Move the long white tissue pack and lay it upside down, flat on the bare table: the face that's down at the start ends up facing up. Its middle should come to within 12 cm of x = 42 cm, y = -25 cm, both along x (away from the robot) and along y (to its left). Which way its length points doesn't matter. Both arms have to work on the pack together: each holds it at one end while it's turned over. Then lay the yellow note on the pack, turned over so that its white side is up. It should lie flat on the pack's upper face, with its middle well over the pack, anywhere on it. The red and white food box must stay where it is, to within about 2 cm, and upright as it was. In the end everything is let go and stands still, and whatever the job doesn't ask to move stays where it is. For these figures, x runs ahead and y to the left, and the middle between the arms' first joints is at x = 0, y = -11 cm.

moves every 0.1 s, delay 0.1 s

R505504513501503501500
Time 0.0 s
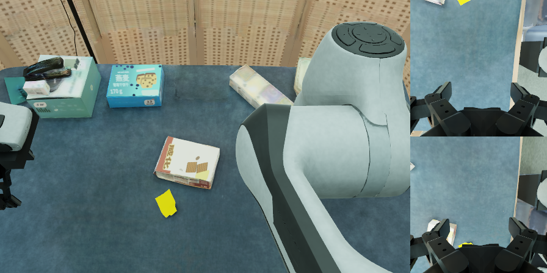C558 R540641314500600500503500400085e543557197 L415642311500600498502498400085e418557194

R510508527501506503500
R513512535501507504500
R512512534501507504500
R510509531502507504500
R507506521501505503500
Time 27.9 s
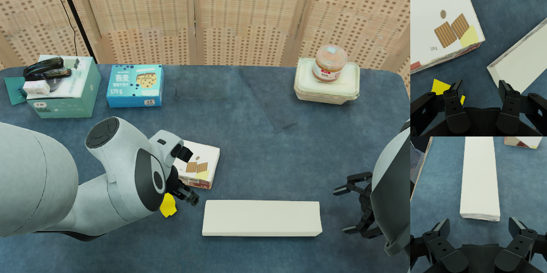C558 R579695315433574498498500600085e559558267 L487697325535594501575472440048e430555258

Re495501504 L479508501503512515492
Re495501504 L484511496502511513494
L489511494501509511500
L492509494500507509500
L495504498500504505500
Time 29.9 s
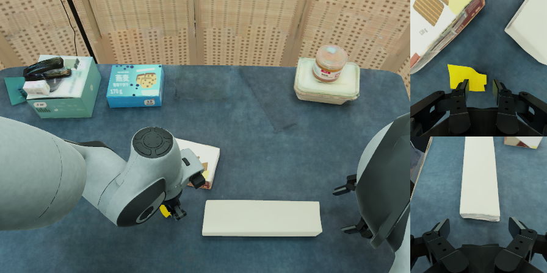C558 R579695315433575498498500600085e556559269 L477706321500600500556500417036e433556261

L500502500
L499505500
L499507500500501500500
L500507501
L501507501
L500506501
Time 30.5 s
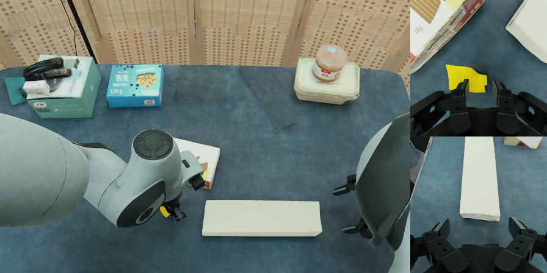C558 R579695315433575498498500600085e556559269 L477708321499600499555500417036e434557263

L500507500
L500507501
L501507501
L501506501
L501505500
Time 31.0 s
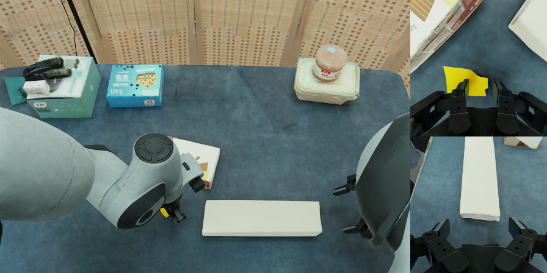C558 R579695315433575498498500600085e556559269 L477711321499600499555500417036e435559266

L500504500
L500504500
L500504501
L500500500
hold
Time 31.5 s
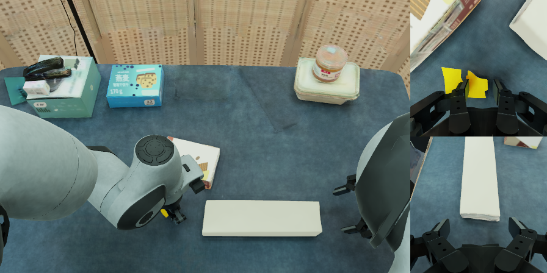C558 R579695315433575498498500600085e556559269 L477713321499600500555500417036e436559267

hold
hold
L500500500500500500464
L500500500500500500464
L500501499500500500467
L500502498499500500476
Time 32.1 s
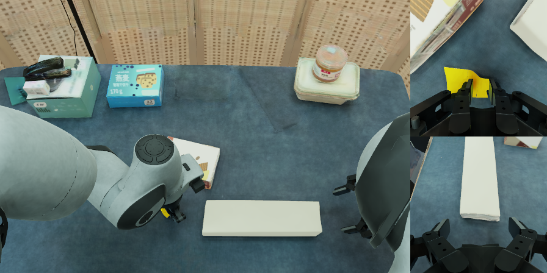C558 R579695315433575498498500600085e556559269 L477712321499600500555500417022e436559266

L500502499500500500479
L500502499500500500479
L500502499500500500479
L500502499
L500502499
L500502499
L500502499
L500496499
L500490499
L500470499
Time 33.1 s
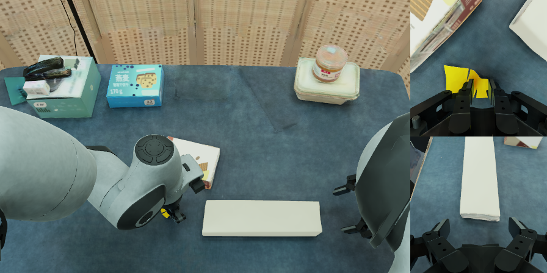C558 R579695315433575498498500600085e556559269 L477712321499600500555500417021e435558264

L500454500
L499444498499500500484
L499443499499500500484
L499468499499500500484
L500491500
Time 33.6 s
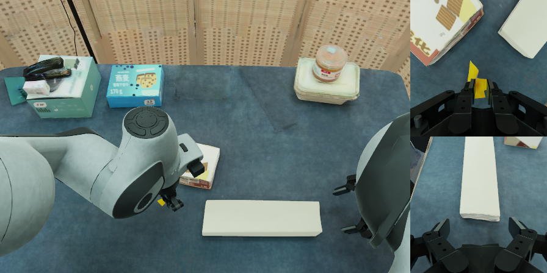C558 R579695315433575498498500600085e556559269 L476688321499600500556500417017e429551247

L501506500
L501502502
L501496502
L500497501
hold
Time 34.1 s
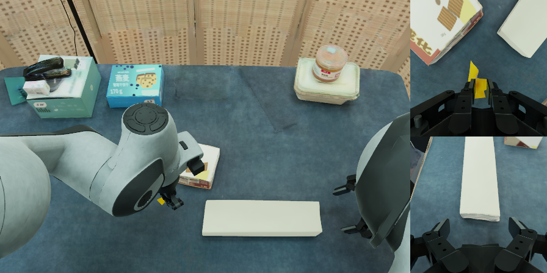C558 R579695315433575498498500600085e556559269 L477688321499600499555500417017e428551245

hold
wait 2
L515497498498496495490
L531495497495492489490
L529496497496494490490
L526499498495494491490
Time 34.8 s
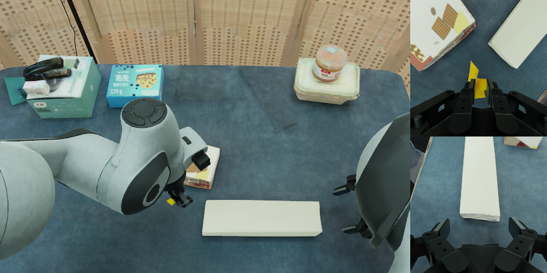C558 R579695315433575498498500600085e556559269 L484686320509600496561491421017e429551246

L529500498494492489490
L529500498495495490490
L528501497495494491490
L531500498493492490490
L528500498494494491490
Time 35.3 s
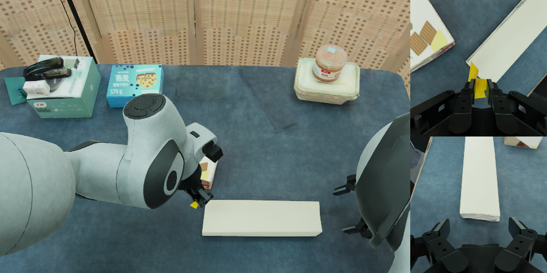C558 R579695315433575498498500600085e556559269 L496685319524596489567475430017e431552249

L528501499494494492490
L530501498493492490490
L527501498494495491490
L526502499494495492490
L530500499491492491490
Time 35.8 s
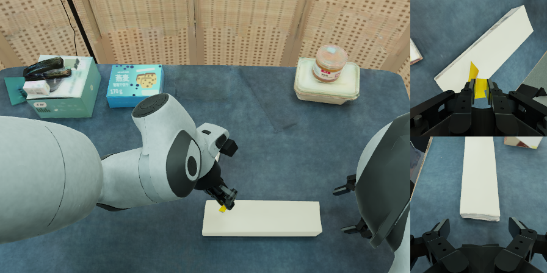C558 R579695315433575498498500600085e556559269 L513685317543588480569454444017e435555256

L528500498493494491490
L526503499493495492490
L529502499491493491490
L527501500493495492490
L526505500493495492490
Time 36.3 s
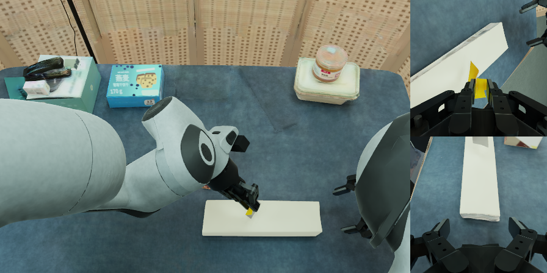C558 R579695315433575498498500600085e556559269 L528685315559576473566436460016e438558263

L528505499490493491490
L525505500492495492490
L504512505498499498490
L487515507
L483520507
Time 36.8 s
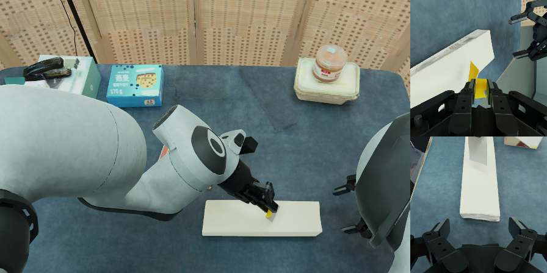C558 R579695315433575498498500600085e556559269 L537688315568567470561426472016e441564271

L485524505
L490521504
L493517505
L497511503
L498508501
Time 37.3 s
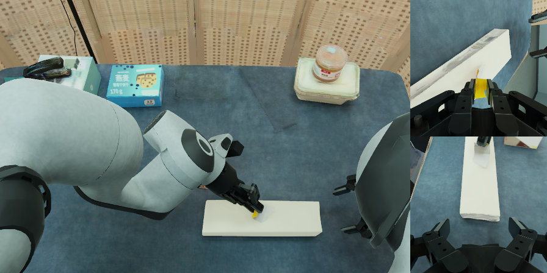C558 R579695315433575498498500600085e556559269 L531697317568567469561426472016e440567276

L499503501500499500516
L499503501500499500516
L499503501500500500516
L499503500500500500509
L499502500
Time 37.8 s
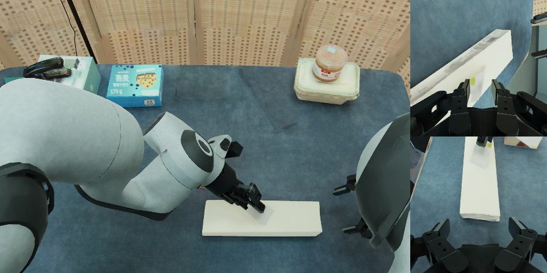C558 R579695315433575498498500600085e556559269 L531697318568567470561425472032e441567277

L499502500
L499502500
hold
hold
hold
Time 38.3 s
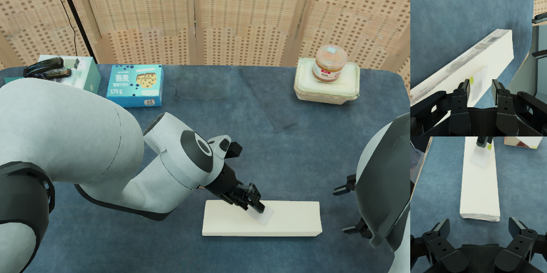C558 R579695315433575498498500600085e556559269 L531698318568567469561425473032e440567277

hold
L490497504
L480494508
L471480511
L471469510
L478457506
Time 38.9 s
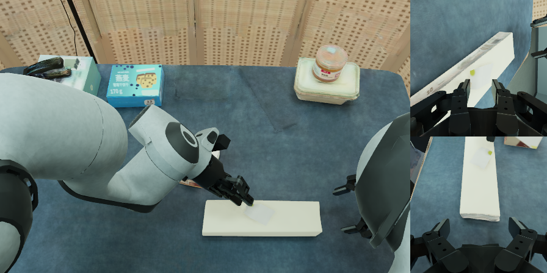C558 R579695315433575498498500600085e556559269 L522693322569567470561425472032e437565275

L483453503
L491472500
L496493499
L500507498
L501503500
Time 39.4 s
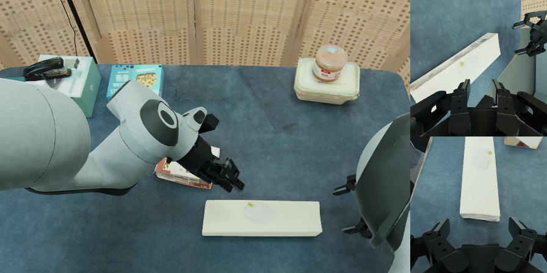C558 R579695315433575498498500600085e556559269 L517679324568567470561425473032e432558265

L500496501
L499498498
L499501498
hold
hold
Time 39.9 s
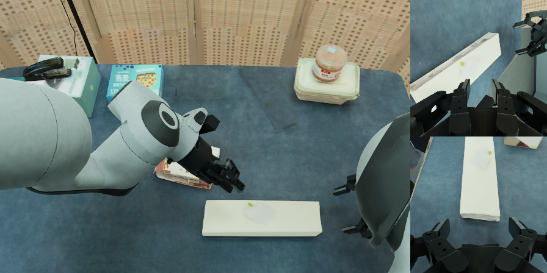C558 R579695315433575498498500600085e556559269 L517679324568567470561425473032e432558265

hold
hold
hold
hold
hold
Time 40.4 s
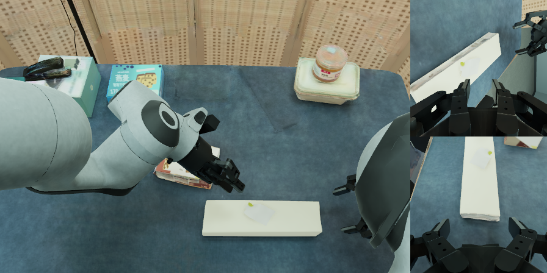C558 R579695315433575498498500600085e556559269 L517679324568567470561425472032e432558265

hold
hold
hold
hold
hold
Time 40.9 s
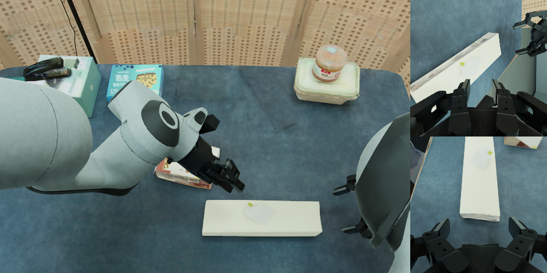C558 R579695315433575498498500600085e556559269 L517679324568567470561425472032e432558265

done
